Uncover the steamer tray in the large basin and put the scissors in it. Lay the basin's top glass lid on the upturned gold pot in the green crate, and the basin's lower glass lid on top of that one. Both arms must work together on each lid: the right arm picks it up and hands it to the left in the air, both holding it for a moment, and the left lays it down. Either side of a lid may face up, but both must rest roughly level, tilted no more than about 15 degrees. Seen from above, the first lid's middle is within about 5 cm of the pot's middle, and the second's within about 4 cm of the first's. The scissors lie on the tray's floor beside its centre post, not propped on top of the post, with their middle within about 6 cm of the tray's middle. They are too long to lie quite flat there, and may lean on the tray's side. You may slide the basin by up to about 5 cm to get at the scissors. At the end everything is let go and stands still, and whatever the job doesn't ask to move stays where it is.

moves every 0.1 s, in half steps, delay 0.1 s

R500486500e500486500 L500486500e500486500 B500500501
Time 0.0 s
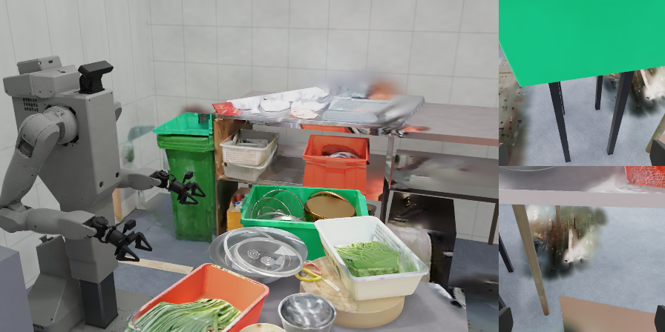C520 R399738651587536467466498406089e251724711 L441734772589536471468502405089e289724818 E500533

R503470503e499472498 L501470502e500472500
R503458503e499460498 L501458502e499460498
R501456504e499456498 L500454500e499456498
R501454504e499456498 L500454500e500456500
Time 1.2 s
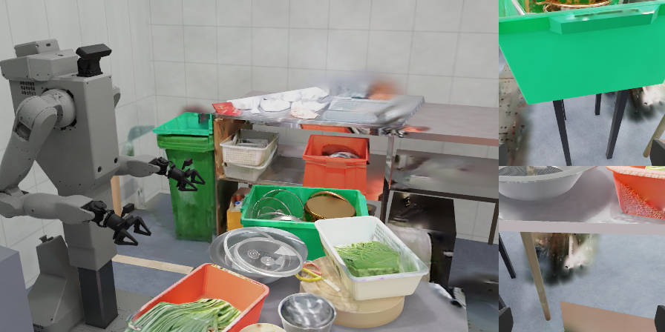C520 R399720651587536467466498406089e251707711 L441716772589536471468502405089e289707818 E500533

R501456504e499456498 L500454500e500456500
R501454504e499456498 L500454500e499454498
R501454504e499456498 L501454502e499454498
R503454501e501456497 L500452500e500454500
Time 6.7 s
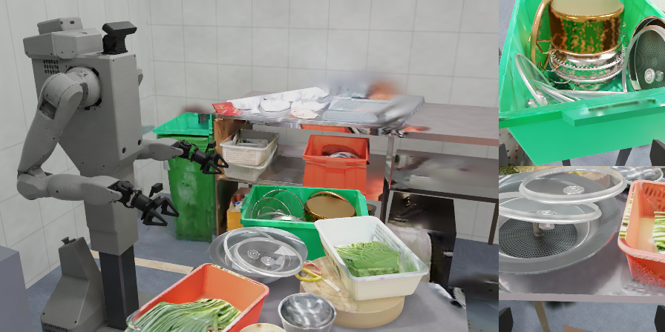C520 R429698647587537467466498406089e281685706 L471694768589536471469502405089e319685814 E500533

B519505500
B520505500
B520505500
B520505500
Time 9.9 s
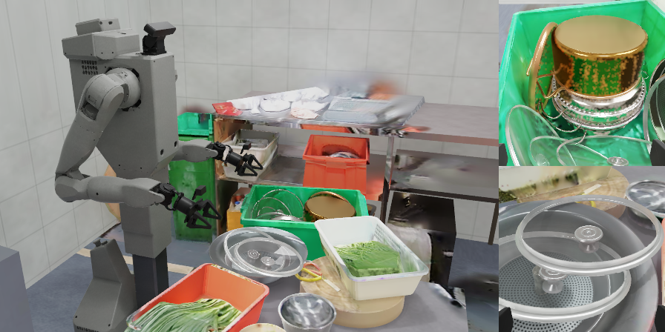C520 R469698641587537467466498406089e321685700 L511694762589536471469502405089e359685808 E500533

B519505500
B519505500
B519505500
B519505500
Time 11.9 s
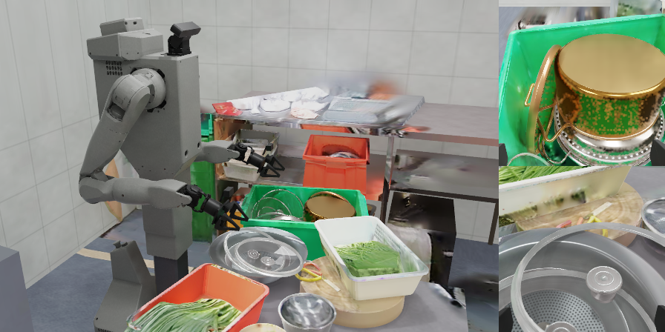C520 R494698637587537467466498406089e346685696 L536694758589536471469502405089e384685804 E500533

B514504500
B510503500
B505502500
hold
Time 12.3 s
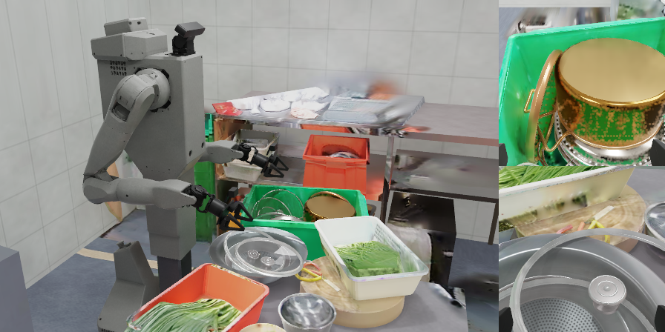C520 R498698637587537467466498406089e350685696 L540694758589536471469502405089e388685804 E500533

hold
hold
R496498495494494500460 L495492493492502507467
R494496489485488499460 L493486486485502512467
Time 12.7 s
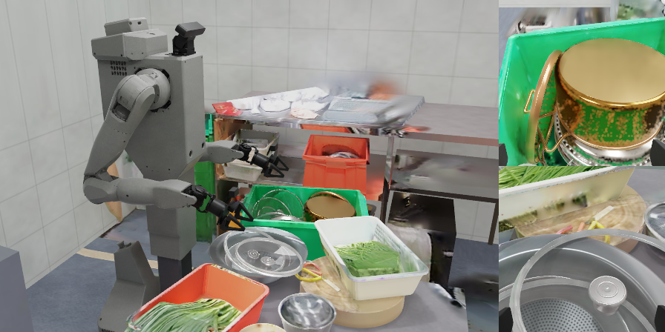C520 R498698637587536468466497406082e350685694 L540694758588536471468501405082e388685803 E500533

R491498482474478499465 L487470471470504523480
R487504481477480500485 L492474477476504517500
R484506474471476502500 L492464471473504518500e516506484
R487502481475480502500 L493478481482504515500e515502507
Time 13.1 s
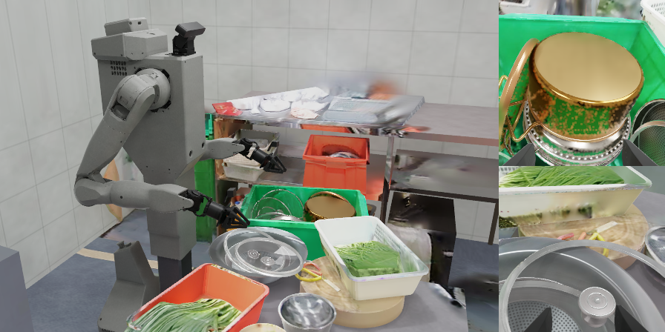C520 R497697634592530474478483404039e345683683 L538691753582542462467480408054e389686798 E500533

R486504477471474502500 L487472475474506522500
R488502479472476499500 L495476485482502515500
R484506472466472499500 L489464470471502521500e518508474
R485502476470476500500 L491476475478504516500e518504509
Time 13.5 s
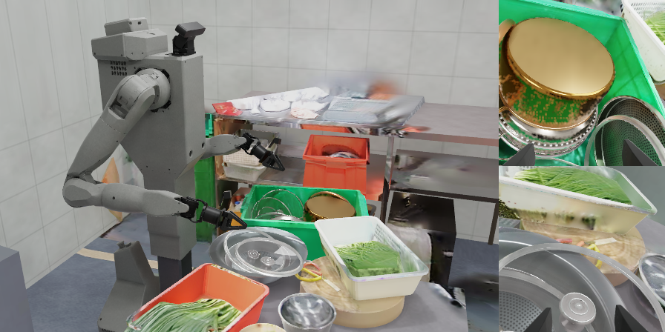C520 R495697630596525485494465407039e339679669 L535687749575547453469461413055e391688794 E500533

R482504474466472501500 L487470471471506521500
R486502479473476501500 L495478485482502515500
R484506474466470501500 L488466466470504523500
R488502477473476501500 L490474472478504516500e528502554
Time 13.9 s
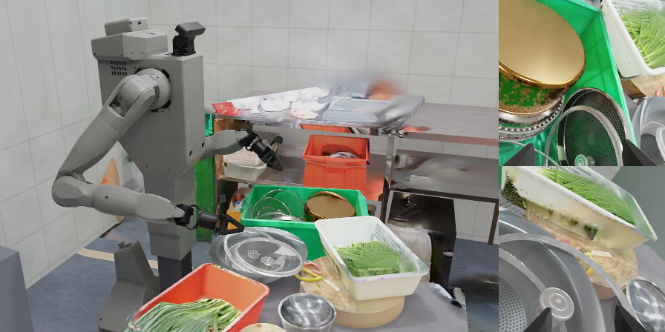C520 R493697626597522497510445417039e335673655 L533683744567547443474444422055e394689791 E500533

R484506472466470501500 L484468467469510526500e537504563
R488500479472476499500 L490478482481506517500
R481506471462468501500 L487466469470506523500
R478502461449458499500 L481460458459508534500e533504514
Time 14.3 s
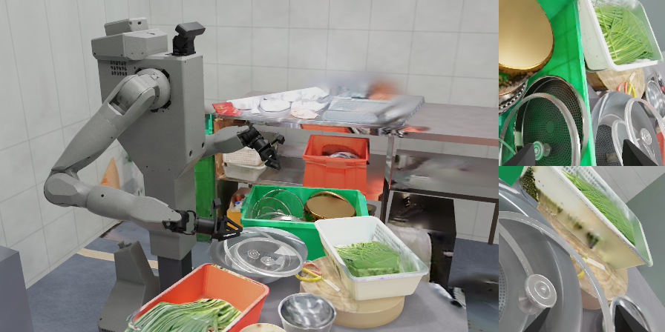C520 R491697621597522511524428434039e334666641 L531679739558546433481427434055e399690798 E500533

R473506452441450500500 L478450449450510539500e533506497
R473516442439450501500 L478448450447510542500
R474528445442450499500 L477446447444510545500
R478552449453460500500 L481454454454508538500e527500535
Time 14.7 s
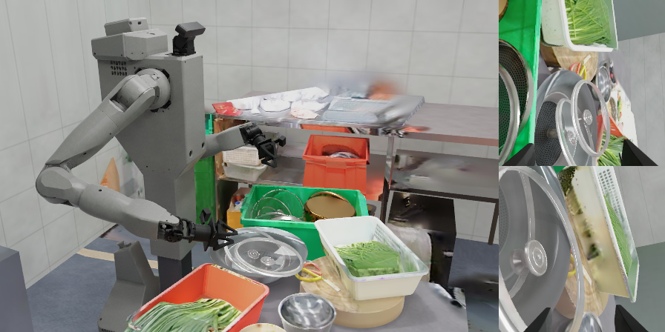C520 R485700612590530533538410479039e336656626 L526671731545537419497410457055e404691798 E500533

R484564455461468499500 L487464464465506527500e529496577
R489552470477480500500e528472454 L491484486484504516500e530492597
R495530479487488500500e520460448 L496500501498502505500e522488581
R497508484490492501500 L498504505
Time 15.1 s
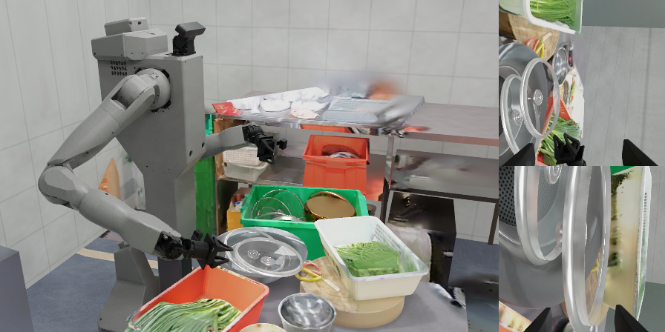C520 R482712606582538542539408508039e341653618 L525665725538526411510403476055e408691804 E500533

R500496487494498500500 L496502499
R503496497 L499500498
hold
hold
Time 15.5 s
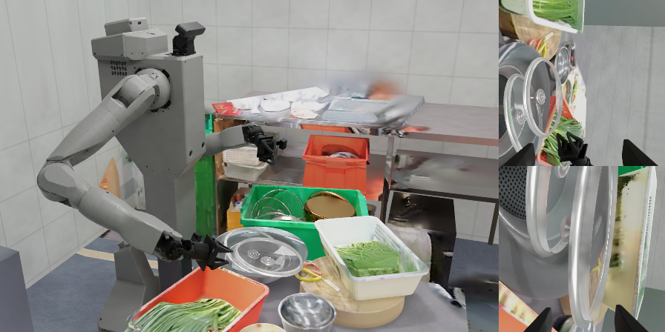C520 R482712604581540543539409512039e342649613 L524666726537526411509404475055e409690809 E500533

hold
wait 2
R510504505
R522512509503498501500
R540518516e536504481
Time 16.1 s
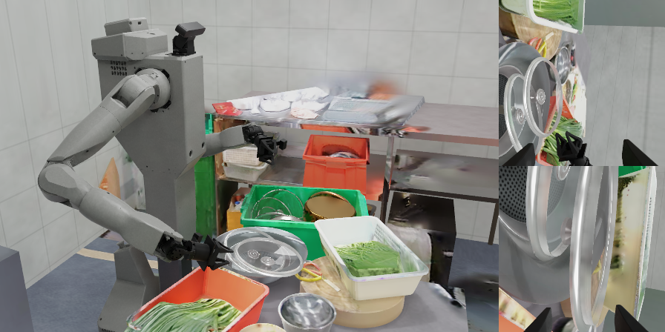C520 R483713605581540543539408511039e343650613 L524666726537527411510404475055e409690809 E500533

R550518516e543506478
R552510515
R554504508
R545508512
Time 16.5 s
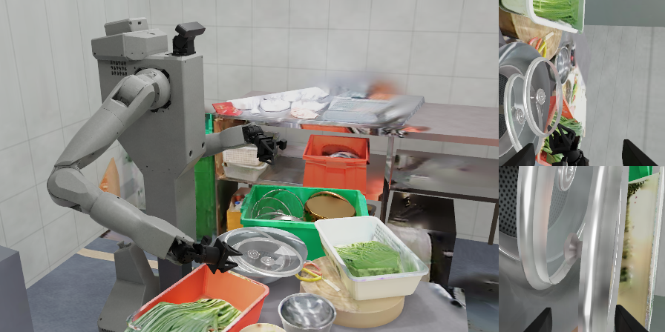C520 R491718610580540544539409511039e350653611 L524666726537527411510404475055e409690809 E500533

R533512516e528510496
R518506509498500501460e517494488
R505500496498500501460
R504490486498502501475
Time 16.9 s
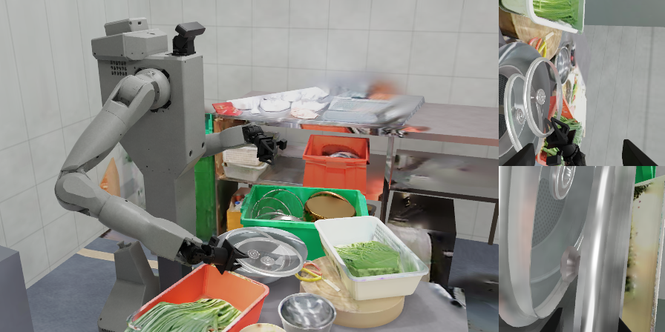C520 R496721614580540545539409511020e355657612 L524666726537527411510404475055e409690809 E500533

R503496490498502501485
R501496491498502501485
R500494489497502499485e502486489
R505488490499502496490e504484486
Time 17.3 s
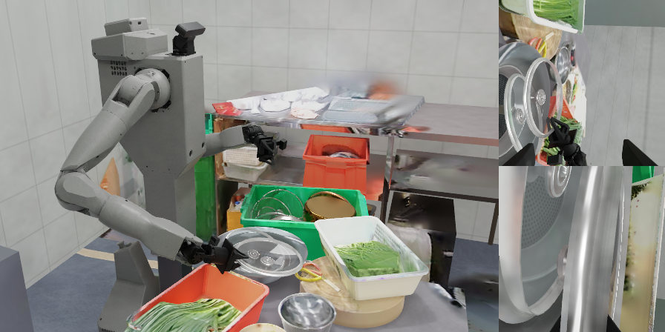C520 R496721614580540545539409510016e355656611 L524666726537527411510404475055e409690809 E500533

R509480488501502496490
R513476489502502495490
R516470490504504492490
R516470490504504492490
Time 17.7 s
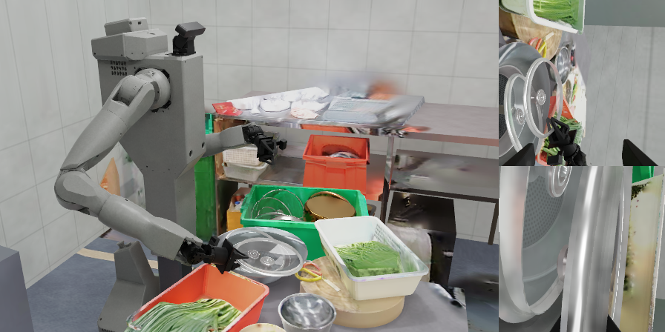C520 R496721614580539545539409510016e355655610 L524666726537527411510404475055e409690809 E500533

R513474489504504492490
R512476487502504493490
R512474487502504493490e504490492
R512474487502504493490
R512474487502502493490
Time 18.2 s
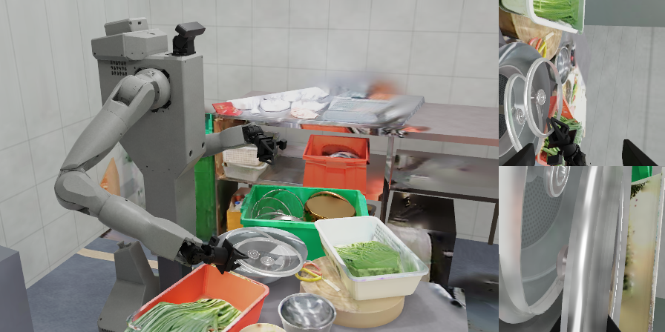C520 R496721614580539545539408509016e355655610 L524666726537527411510404475055e409690809 E500533

R513476489500502494490
R513476489500502494490
R513476489500504494490
R513476489500504494490
R513476489500504494490
R513476489502504493490
R513476489502504493490
R511478490502502495490
R511478490502502495490
R511478490501502496490
R511478490500502494490
R511478490500502494490
R511478490502504495490
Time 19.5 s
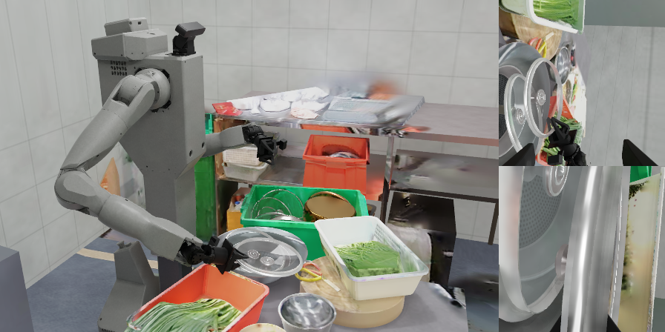C520 R496720614580539545539408510015e355654610 L524666726537527411510404475055e409690809 E500533

R511478490502504495490
R511478490502504495490
R511478490500502494490
R511478490500502494490
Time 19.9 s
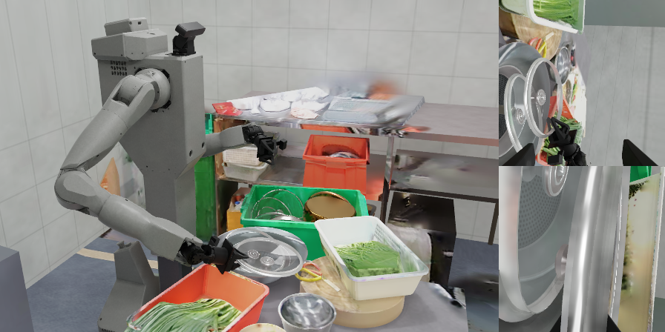C520 R496720614580539545539408509015e355654609 L524666726537527411510404475055e409690809 E500533

R511470490501504496490
R511460490502504495490
R511436490502502493490
R511416490502502493490
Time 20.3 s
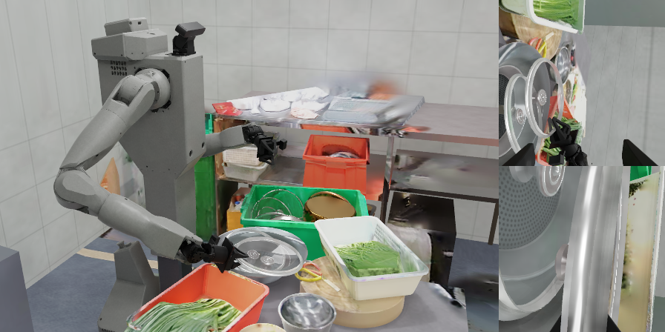C520 R496718613580539545539409509015e355653608 L524666726537527411510404475055e409690809 E500533

R513400495502502493490
R512394504502500493490e489438462
R513406538504498492490e491452474
R517420560502498493490
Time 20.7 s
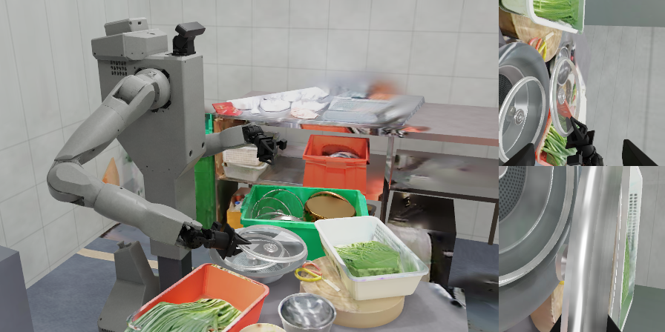C520 R499703611583538541538408510015e353646604 L524666726537527411510404475055e409690809 E500533

R528434586503500490490
R536444606504500488487
R543446614504502486487
R546442617504502486487
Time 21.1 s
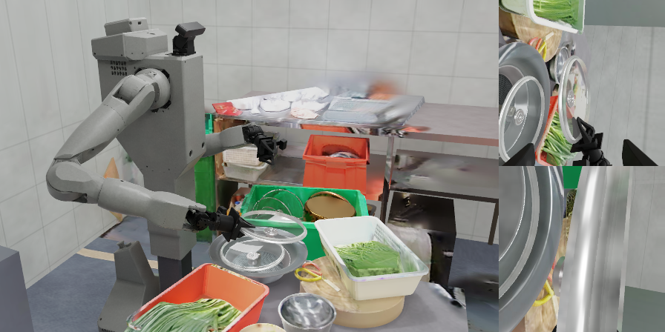C520 R503695626584537539536407510013e353646604 L524666726537527411510404475055e409690809 E500533

R548436612505502483490
R553434607502502482490
R551436607503502484490
R548434610503502484490
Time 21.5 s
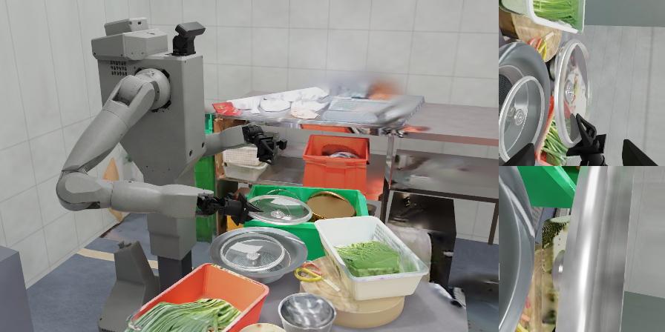C520 R511690647587533537532406510013e357658612 L524666726537527411510404475055e409690809 E500533

R547432609502502482490
R546434605502502482490
R540438590503502484490
R535442575504502486490
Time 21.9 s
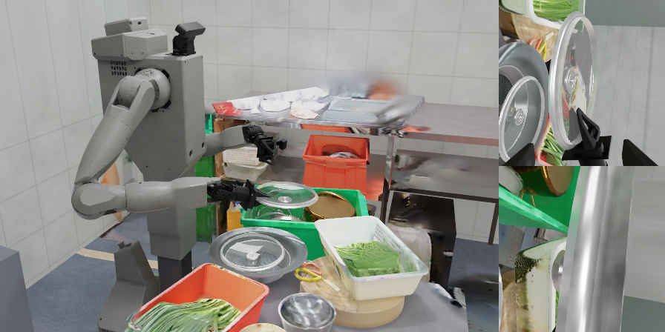C520 R519684667589529534527404509013e364669621 L524666726537527411510404475055e409690809 E500533

R526452548502500489490
R518460532500500489490
R510466518501498491490
R506472511502498493490
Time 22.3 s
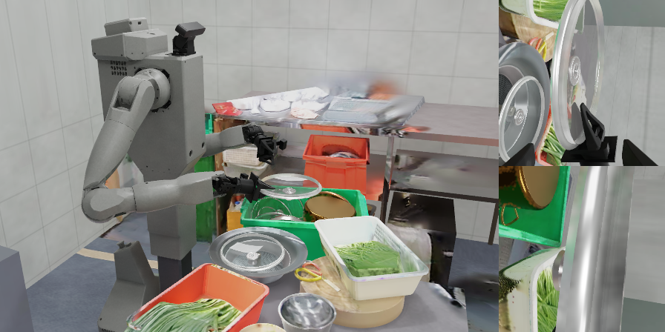C520 R523681675591526533525403508013e369675626 L524666726537527411510404475055e409690809 E500533

R503472508502498493490
R503474508500498494490
R503474508500498494490
R503472508502498493490
R503472509502498493490
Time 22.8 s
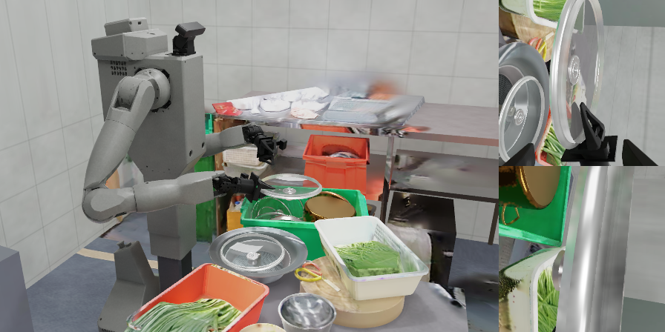C520 R523681675591526533525404508013e369675626 L524666726537527411510404475055e409690809 E500533

R503472509501498491490
R503472508501498491490
R503472508502498493490
R503472508502498493490
R503472508502498493490
R503472508501498491490
R503472508501498491490 L500504487
R503472508502498493490 L501510474
R501474508502498493490 L501522444496500499500e516498516
R503472508502498493490 L505528424492500496500e521500512
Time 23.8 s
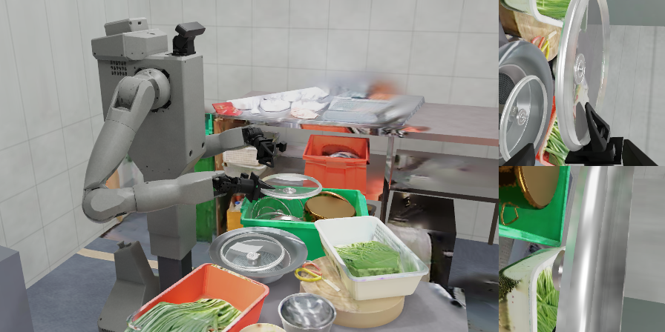C520 R523681675591526533525403508013e369675626 L524668721538526411510403476055e409691807 E500533

R503472508502498493490 L509534429
R503474508502498493490 L519526440497498499500
R503474508502498493490 L525510438e537508474
R503472508500498494490 L524508436e545508478
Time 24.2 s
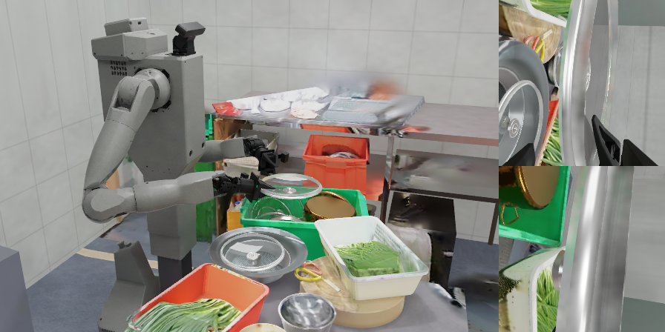C520 R523681675591526533525403508013e369675626 L525675707538524411509403478055e413692805 E500533

R503472508500498494490 L526504455
R503472508501498491490 L527502469
R503472508501496491490 L512496481500500500460
R503472508501496491490 L501494491500500500460
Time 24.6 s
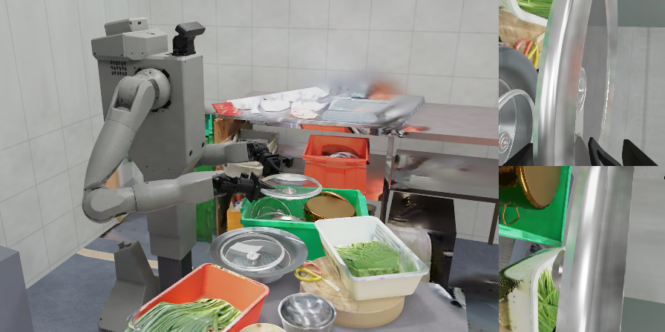C520 R523681675591526533525404508013e369675626 L530677699538523410508403478048e419693802 E500533

R502474506502498493490 L502496499500500500460
R503478508500498494490 L500492500497500499480e506496511
R500480506 L500490500496500499485e507496513
R501478508 L500490500496500499485
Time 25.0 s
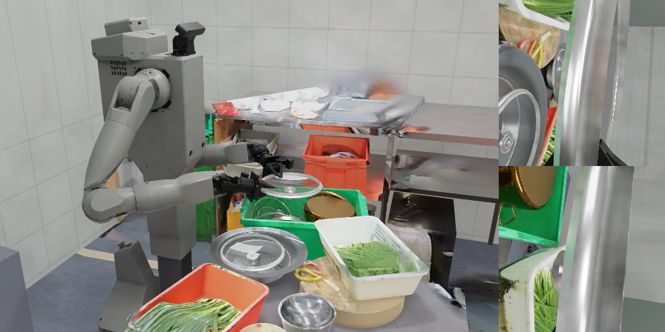C520 R523680675591525533524403508013e370675626 L530678698538525411509403477016e420693801 E500533

R501478508 L502490499498500501485
R502478506 L502490499
R500482506501498496490 L501484497496500499490
R498486507499498498490 L501478496493500498490
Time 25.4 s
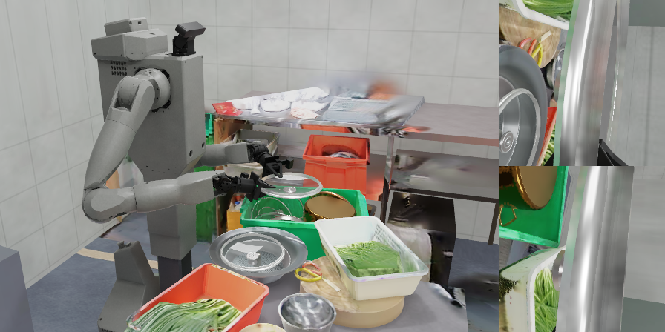C520 R523680675591525533524403508013e370675626 L530678698538525411509403477016e420693802 E500533

R498490507 L501472496490502497490
R498494505500498500490 L500468494489502498490
R498494505 L500470494489500498490
R498492507 L502470495489500498490
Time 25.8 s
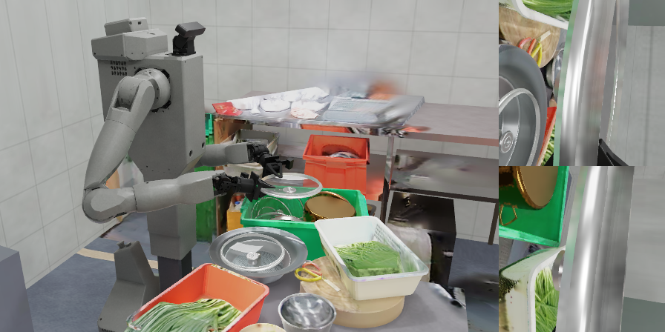C520 R523680675591526533525403508013e370675626 L529678698538525411509403477016e420693802 E500533

R498492507 L501468496490500497490
R498492507 L500468494490502497490
R498492507 L500468494490502497490
R498492507 L501468496490500497490
R498492507 L501468496490500497490
R498494505 L501468496490500497490
R499494504 L501470496490500497490
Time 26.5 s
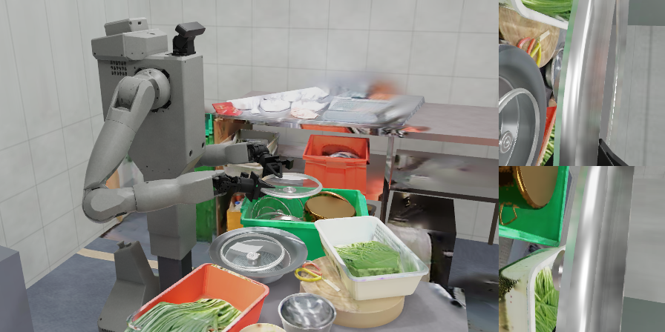C520 R523680675591526533525403508013e370675626 L529678698537524411508403477016e420693802 E500533

R499496503 L501472496490500497490
R499496504 L500472494491500499490
R499496504 L501472496491500499490
R499496503 L501472496491500499490
R499496503 L501472496491500499490
R499496504 L501472496491500499490
R499496504 L500472494491500499490
R499496503 L500474494491500499490
L501476496491500499490
L501476496491502499490
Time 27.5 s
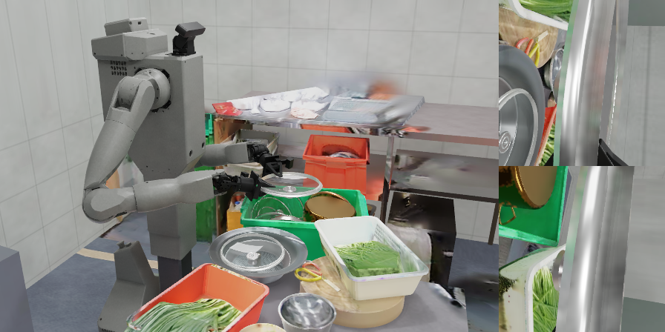C520 R523679675591526533524403508013e370675626 L530677698538523410508403478016e420693802 E500533

L501476496491502499490
L500476494491502499490
L500478494493500498490
L501478496493500498490
L501480497493500498490
L501480496493500498490
L501480496493500498490
L501480496494500500490
L501480497494500500490
L501482497493500498490
L501482496493500498490
L499482496494500500490
L499482498494500500490
L501482497494500500490
L501482496494500500490
L499482496494500500490
R500498500500500500540 L501482497494500500490
R500498500500500500540 L501482497494500500490
R499506498497500503538 L499484498
R500512494498502505517 L501484497
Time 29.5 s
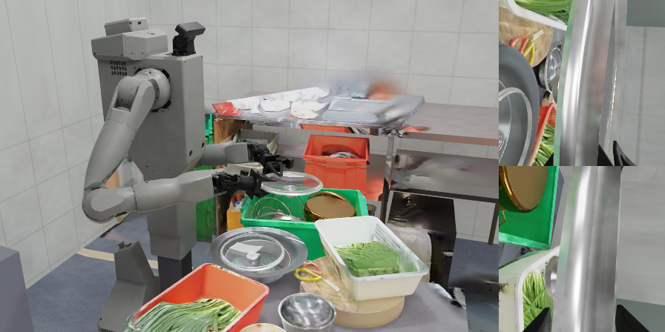C520 R523677676591523534522403507047e370675626 L530676698538522410509402480016e420693802 E500533

R501506496499502503505 L501486497
R502504493 L499486498
R488502489 L499486498
R475498483 L500486500
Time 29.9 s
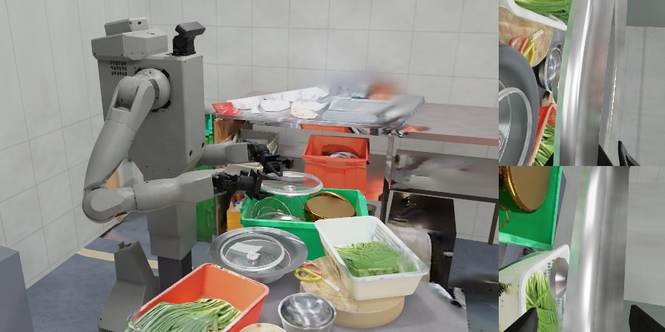C520 R523677676591523534522403508057e369674626 L530676698538522410510402480016e420693802 E500533

R442492474 L499486498
R451496475 L501486497
R440498475 L502486499e508498510
R457498481 L499486498e508496510
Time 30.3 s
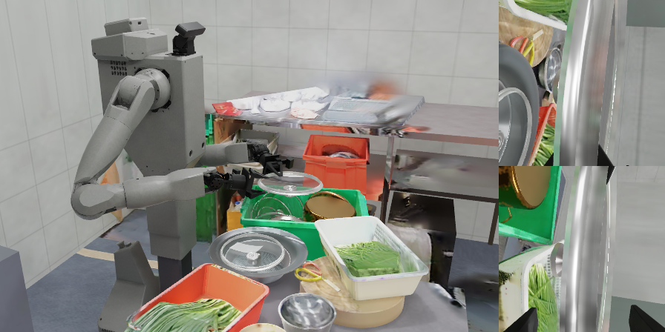C520 R514675673591523534522403508057e361669622 L530676697538522410510402480016e420693802 E500533

R444502473496504508471 L506488506499498496490
R448504472497506510471 L509488507
R438506469498506513483 L512490511
R441508472498504513500 L510490509
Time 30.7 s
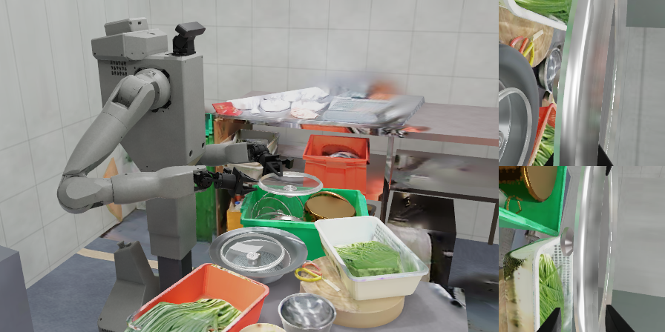C520 R505673668591526532525403507027e352660618 L530677698538522410510402480016e421693803 E500533

R434526458495512527500 L528496526500490500490
R443534459494516532500 L524494521499492498490
R435540453495520540500 L533498533502488499490
R446534460497516533500 L520498521502492499490
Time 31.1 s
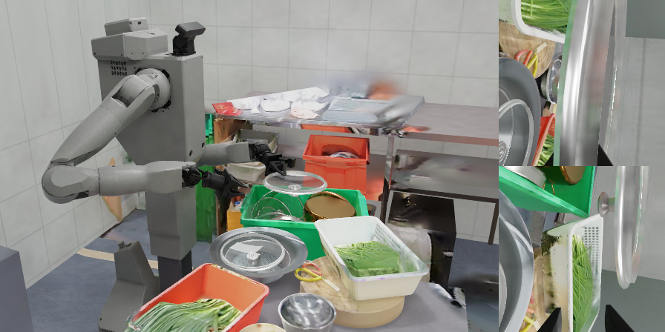C520 R494676661588541524541409506027e343649613 L534677702542523412511403480016e421693803 E500533

R440552456497518539500 L540504541503486501490
R431578448496524548500 L560512562503478503490
R431592450494526549500 L580518582506470504490
R440594457496522544500 L581522584508470506490
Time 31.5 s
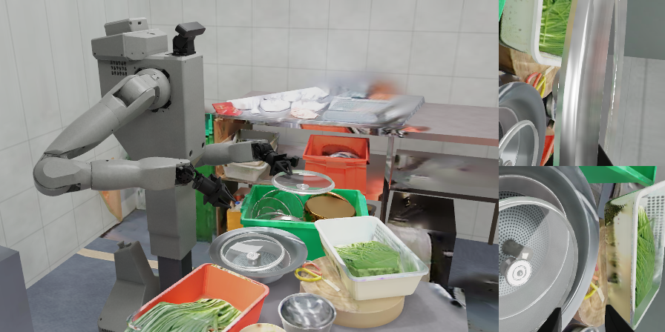C520 R482688652575565511565424499027e339643610 L543680711552526418517403480016e422693803 E500533

R450590460497520539500 L573520576508474504490
R454586453494520536500 L577514573507474502490e517502477
R468560465494514525500 L572512566504476501490e519502476
R482538472495510517500 L566514560504478501490
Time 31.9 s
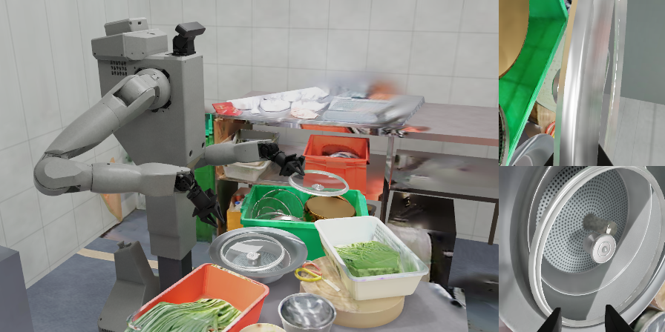C520 R471705646556583502582444490027e339642610 L558687727565533432526406479016e424694802 E500533

R493516481496506508500 L548522545504488499490
R498504488 L538526535
R499500490 L535532532
R499500492 L532534531
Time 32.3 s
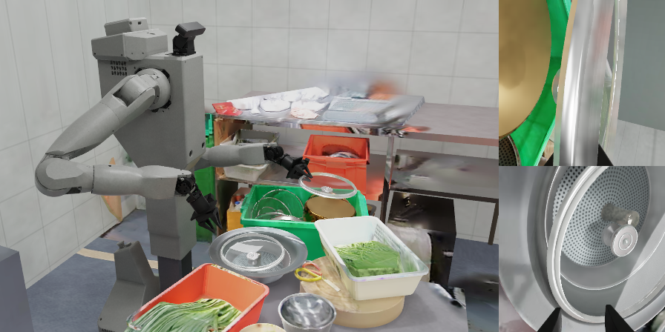C520 R469708644553585499584448489027e340643610 L566694735570535437529407480016e426694801 E500533

R497500492 L526520525
R497500492 L519508519
R497502492 L513492508
R497502492 L510484503
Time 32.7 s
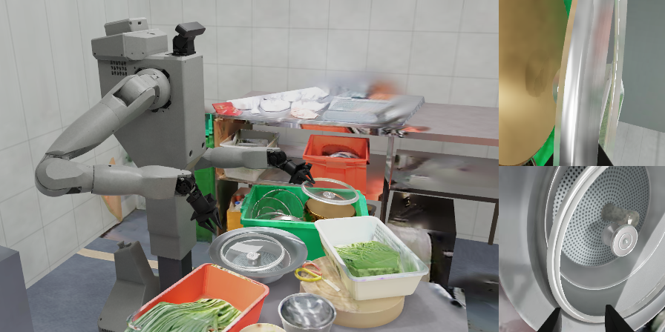C520 R469708644553585499584448489027e340643610 L570701739569536438530407479016e428694802 E500533

R499500492 L508482504
R497500492 L508482504
R497500492 L508482504
R497502492 L506484504
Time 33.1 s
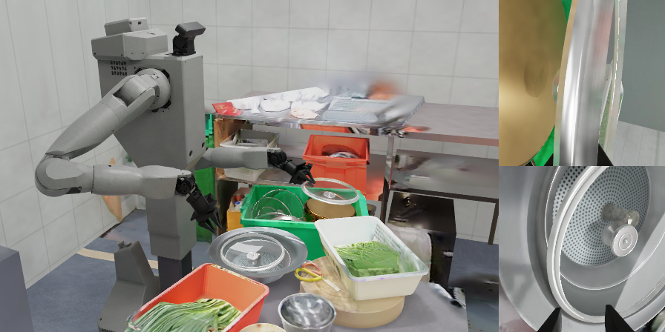C520 R469708644553585499584448489027e340643610 L570701739570536438529407479016e428694803 E500533

R497502492 L505488502
R497500492 L503494501
R497500492
R497502492
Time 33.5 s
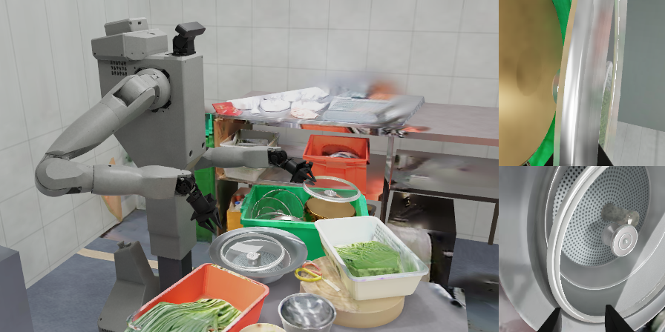C520 R469708644553585499584448489027e340643610 L571699740570534438528406479016e429694803 E500533

R497502492
R497500492
R497500492
R497502492 L499504498
R497502492 L499508498501500502490
R499500492 L499520498
R497500492 L499530496502500506490
R499500492 L497534497
